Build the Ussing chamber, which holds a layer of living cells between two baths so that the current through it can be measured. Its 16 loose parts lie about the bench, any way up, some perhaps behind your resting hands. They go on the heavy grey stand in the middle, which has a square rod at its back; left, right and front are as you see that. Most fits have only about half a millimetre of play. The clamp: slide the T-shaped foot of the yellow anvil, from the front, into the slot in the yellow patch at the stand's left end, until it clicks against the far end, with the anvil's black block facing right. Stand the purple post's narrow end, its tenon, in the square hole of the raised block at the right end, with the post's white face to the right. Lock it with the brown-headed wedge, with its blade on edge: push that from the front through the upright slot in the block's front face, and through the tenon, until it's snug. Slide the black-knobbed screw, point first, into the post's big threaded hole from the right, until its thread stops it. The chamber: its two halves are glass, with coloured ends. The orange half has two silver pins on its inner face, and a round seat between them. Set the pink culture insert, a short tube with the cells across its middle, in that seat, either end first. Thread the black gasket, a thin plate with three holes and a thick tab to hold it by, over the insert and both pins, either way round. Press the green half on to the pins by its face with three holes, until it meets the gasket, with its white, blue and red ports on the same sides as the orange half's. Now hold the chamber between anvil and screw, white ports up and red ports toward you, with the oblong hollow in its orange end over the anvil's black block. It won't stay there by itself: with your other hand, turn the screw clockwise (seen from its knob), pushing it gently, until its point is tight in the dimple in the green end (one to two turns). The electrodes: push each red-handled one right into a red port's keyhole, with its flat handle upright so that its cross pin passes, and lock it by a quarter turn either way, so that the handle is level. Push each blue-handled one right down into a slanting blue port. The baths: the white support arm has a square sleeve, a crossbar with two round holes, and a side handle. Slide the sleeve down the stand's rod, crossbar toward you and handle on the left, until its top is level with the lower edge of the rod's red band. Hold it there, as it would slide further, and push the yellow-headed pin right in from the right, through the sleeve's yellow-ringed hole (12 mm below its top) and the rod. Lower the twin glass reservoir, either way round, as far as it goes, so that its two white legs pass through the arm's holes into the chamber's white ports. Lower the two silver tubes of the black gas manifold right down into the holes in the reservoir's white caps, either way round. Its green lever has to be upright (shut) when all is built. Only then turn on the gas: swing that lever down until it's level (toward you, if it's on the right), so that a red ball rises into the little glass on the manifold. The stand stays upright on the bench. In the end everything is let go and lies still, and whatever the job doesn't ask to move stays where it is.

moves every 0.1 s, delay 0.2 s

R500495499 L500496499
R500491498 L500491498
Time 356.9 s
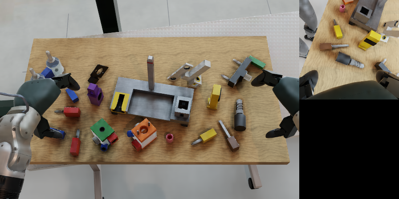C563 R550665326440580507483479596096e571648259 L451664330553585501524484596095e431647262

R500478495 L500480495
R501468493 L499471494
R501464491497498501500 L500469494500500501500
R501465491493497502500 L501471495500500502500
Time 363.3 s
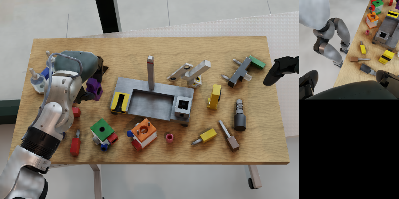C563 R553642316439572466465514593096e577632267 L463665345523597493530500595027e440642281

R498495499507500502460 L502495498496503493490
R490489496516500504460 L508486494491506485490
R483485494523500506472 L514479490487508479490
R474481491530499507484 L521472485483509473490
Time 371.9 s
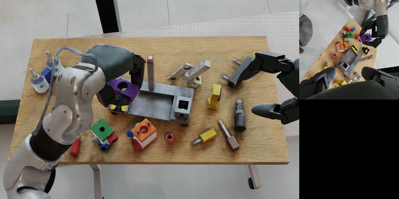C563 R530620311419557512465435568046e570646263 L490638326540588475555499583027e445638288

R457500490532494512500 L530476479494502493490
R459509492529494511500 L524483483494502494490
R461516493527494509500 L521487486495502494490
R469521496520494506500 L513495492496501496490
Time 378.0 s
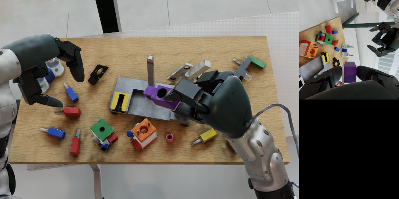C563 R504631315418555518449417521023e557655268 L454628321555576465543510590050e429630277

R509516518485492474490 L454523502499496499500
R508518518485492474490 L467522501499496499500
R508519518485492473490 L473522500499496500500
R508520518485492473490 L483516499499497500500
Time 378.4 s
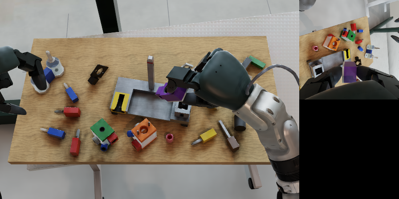C563 R507637320439579503424440526023e561646277 L440636322558575467538511592050e426631271

R509521518486493473490 L489512500
R508523516486493474490 L495507499
R508523514486494474490 L497505499
R505520510489495480490 L498502499
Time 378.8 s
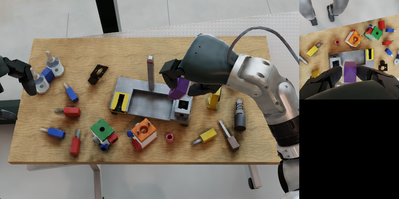C563 R512645327476596483405481525023e558635287 L436640322558574468536512592050e426632270

R504519506491496486490 L498502499
R502514503496498493490 L498502498
R501508503 L499501498
R500501502
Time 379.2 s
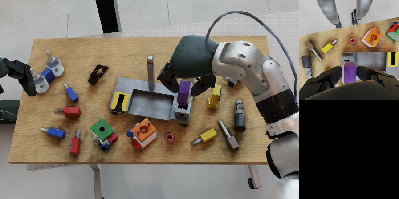C563 R514652328494596472402500521023e554631291 L435640322558574467536512592050e426633270

R499497502
R499495502
R498494502
R498494502
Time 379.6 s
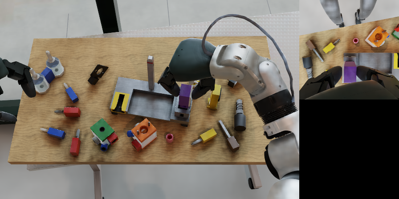C563 R514654328495596472402501521023e554631291 L435641322558574468536512593050e426633270

R498494502
R498494502
R499495502
R499497501
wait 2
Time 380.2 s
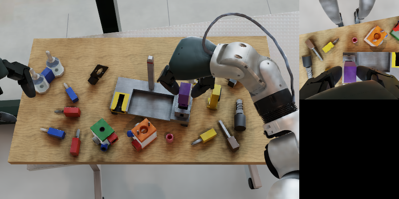C563 R514653328494596474402500521023e554631292 L435641322558574468536512593050e426633270

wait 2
R500500500498499501490
R500501499497497502490
R500502499497498502490
R499501498498498502490
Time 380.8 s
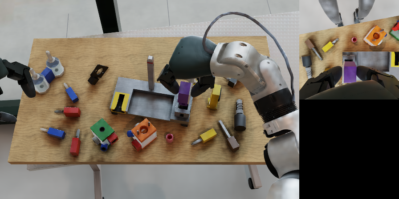C563 R514653329494596473402499521023e554631292 L435641322558574468536512593050e426633270

R498501498
R498502498
R499503499
R499504499
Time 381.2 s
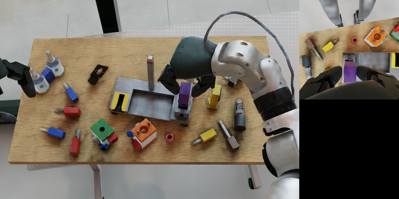C563 R514653329493596472402499520023e553631292 L435641322558574468536512593050e426633270

R500505498
R500505498
R501508499
R501509499
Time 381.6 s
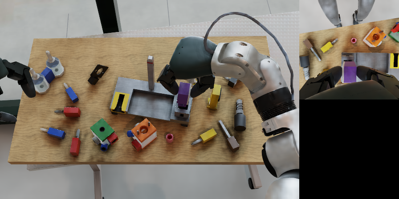C563 R513654328491595472402497519023e553631292 L435641322558574468536512593050e426633270

R501509499
R502507499
R502507499499500497490
R502507498498500497490
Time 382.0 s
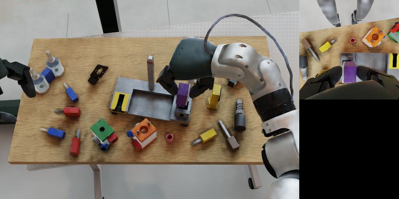C563 R513654329490596472402496519023e553631292 L435641322558574468536512593050e426633270

R502507498498500497490
R502507498498500497490
R502507498
R502507499
R502507499
R502506499
R502506498
R502507498
R502507498
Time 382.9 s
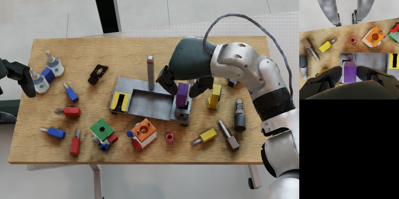C563 R513654329491596472402496518023e553631292 L435641322558574468536512593050e426633270

R502502498
R502497498
R502497498
R502497497499501499490
R500495499
R500494499
R500495500
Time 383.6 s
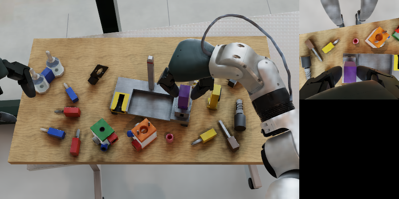C563 R514655328495596471402501519023e553631292 L435641322558574468536512593050e426633270

R500496500
R500497500
R500498500
R500498501
R500499501
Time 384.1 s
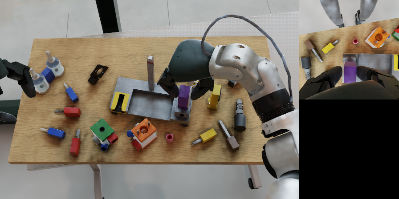C563 R514655328495596471402501519023e553632292 L435641322558574468536512593050e426633270

R500501501
R500503500
R500502500
hold
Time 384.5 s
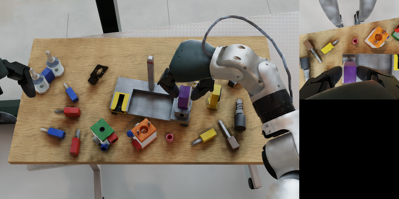C563 R514656328493595470402499520023e553632292 L435641322558574468536512593050e426633270

R500498501
R500498501
R500498501
R499497501
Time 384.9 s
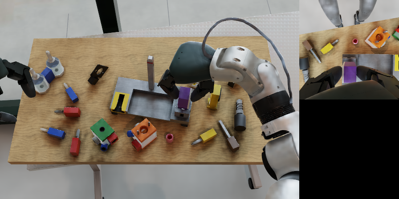C563 R514657328493595470402499520023e553632291 L435641322558574468536512593050e426633270

R499497501
R499498501
R500498500
hold
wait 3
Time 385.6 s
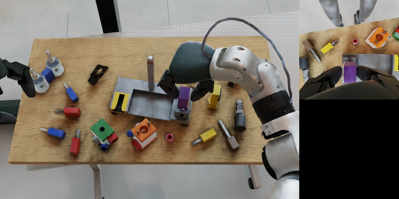C563 R514656328494595471402499519023e553632291 L435641322558574468536512593050e426633270

R500503500
R499506499
R499505499
R499506499
R499508499
R499507499
